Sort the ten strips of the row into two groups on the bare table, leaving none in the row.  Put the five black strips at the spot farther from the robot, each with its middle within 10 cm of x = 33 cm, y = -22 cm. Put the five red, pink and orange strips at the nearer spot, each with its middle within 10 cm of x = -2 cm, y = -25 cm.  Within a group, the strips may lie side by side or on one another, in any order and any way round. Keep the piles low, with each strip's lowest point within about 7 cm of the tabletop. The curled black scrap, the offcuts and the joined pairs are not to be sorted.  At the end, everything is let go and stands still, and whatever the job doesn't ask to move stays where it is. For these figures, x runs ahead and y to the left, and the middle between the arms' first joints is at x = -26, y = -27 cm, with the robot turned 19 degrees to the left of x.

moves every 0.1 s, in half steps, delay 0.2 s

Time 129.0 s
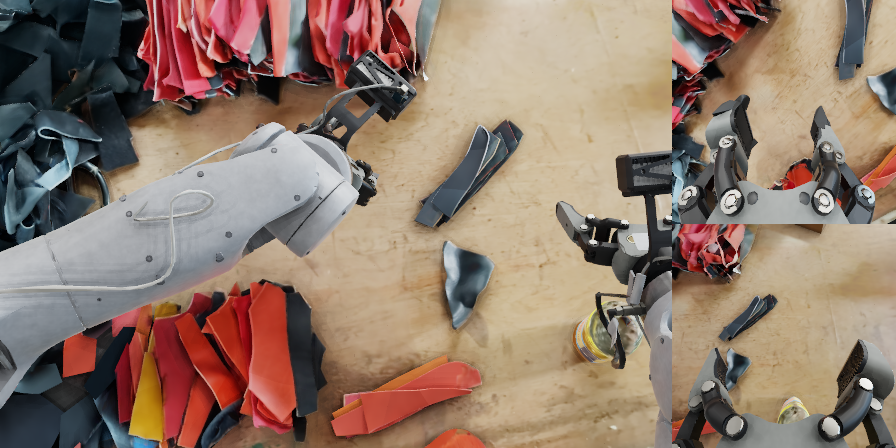C574 R573701317489557581599502512121e580696193 L503715331522587544575514435061e422646265

hold
hold
hold
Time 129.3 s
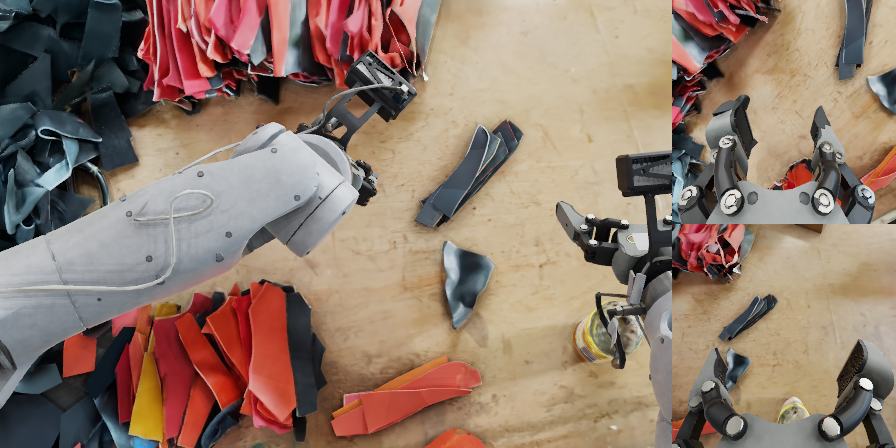C574 R573701317489557581599502512121e580696193 L503715331522587544575514435061e422646265

done
